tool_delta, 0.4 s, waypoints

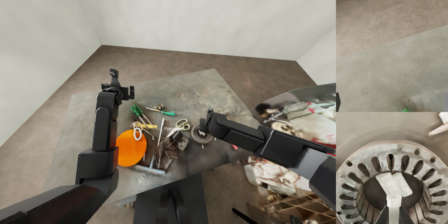R 220 554 187, 0 100 2, 97 0 -25, 9. L -250 386 376, -10 50 86, 99 16 2, 99. Base. Camera 604, 0 87 50, 100 0 0

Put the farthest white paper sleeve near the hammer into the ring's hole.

R501501512499500501501 L500500500500500500499 B500500500
